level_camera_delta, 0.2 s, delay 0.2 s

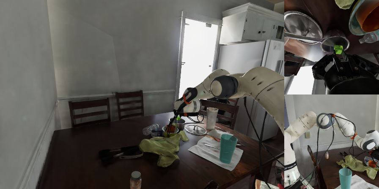R 340 450 1173, -7 83 56, -99 -1 -10, 31. Camera 586, 1 21 98, 100 -3 0

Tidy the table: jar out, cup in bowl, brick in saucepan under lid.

R509508518504493500469
